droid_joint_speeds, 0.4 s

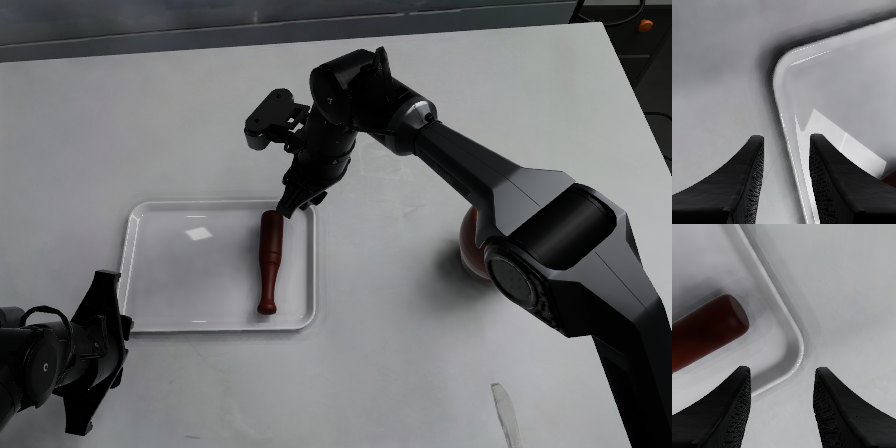R joints 38 137 -119 10 67 -24, 431 1 69, 8 23 -97, 78 -62 -8, 33. L joints -8 73 -33 -1 31 -84, 255 237 90, 47 -6 -88, 83 -31 47, 24. Camera 17 23 745, 47 -7 -88, -14 -99 0

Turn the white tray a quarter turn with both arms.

[-0.02, 0.00, -0.01, 0.00, 0.00, -0.15, 0.67, -0.04, 0.16, -0.07, 0.01, 0.01, -0.27, 0.77]
